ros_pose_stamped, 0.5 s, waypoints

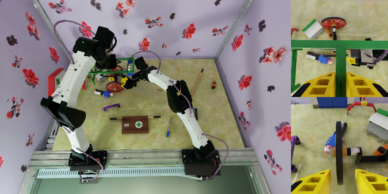R 441 137 88, -7 86 -50, 100 7 -1, 32. L 409 173 295, 49 0 -87, 1 -100 0, 12. Camera -106 -5 847, 50 -1 -86, -1 -100 0
right_pose: {position: {x: 0.4414, y: 0.1368, z: 0.0881}, orientation: {x: -0.591, y: -0.632, z: -0.338, w: 0.369}}
right_gripper: {position: 0.0325}
left_pose: {position: {x: 0.4092, y: 0.1727, z: 0.2948}, orientation: {x: -0.968, y: -0.005, z: -0.251, w: 0.001}}
left_gripper: {position: 0.0121}

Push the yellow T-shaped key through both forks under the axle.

right_pose: {position: {x: 0.4410, y: 0.1428, z: 0.0851}, orientation: {x: -0.591, y: -0.636, z: -0.337, w: 0.364}}
right_gripper: {position: 0.0336}
left_pose: {position: {x: 0.4092, y: 0.1727, z: 0.2950}, orientation: {x: -0.968, y: -0.005, z: -0.252, w: 0.001}}
left_gripper: {position: 0.0000}
